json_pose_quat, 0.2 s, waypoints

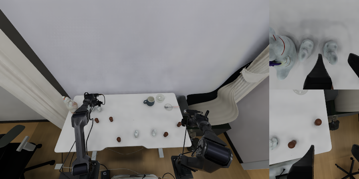R 250 -430 232, 24 -14 -96, -17 -98 10, 80. L 537 365 84, 20 0 -98, 0 -100 0, 57. Camera -54 11 1057, 63 -3 -78, -5 -100 1
{"right": {"position": [0.250, -0.430, 0.232], "rotation": [0.062, 0.987, -0.079, 0.127], "gripper": 0.080}, "left": {"position": [0.537, 0.365, 0.084], "rotation": [0.001, -0.995, 0.000, -0.102], "gripper": 0.057}}

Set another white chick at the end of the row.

{"left": {"position": [0.529, 0.364, 0.087], "rotation": [-0.001, -0.996, 0.002, -0.085]}}
